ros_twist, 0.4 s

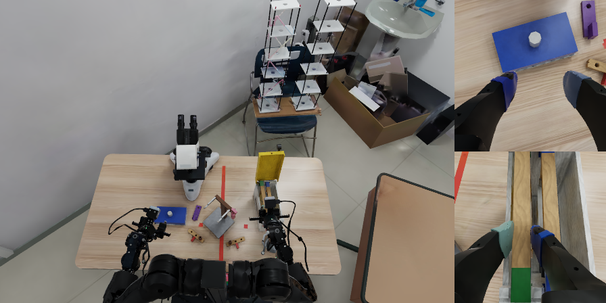R 331 -188 159, 76 8 -64, 12 -99 1, 16. L 256 274 146, 62 -18 -77, -28 -96 -1, 45. Camera -104 -26 1325, 52 1 -85, 3 -100 1

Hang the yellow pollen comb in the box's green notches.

right_twist: {linear: {x: -0.001, y: 0.000, z: -0.011}, angular: {x: 0.00, y: 0.00, z: 0.00}}
right_gripper: {position: 0.000}
left_twist: {linear: {x: 0.000, y: 0.000, z: 0.000}, angular: {x: 0.00, y: 0.00, z: 0.00}}
left_gripper: {position: 0.044}
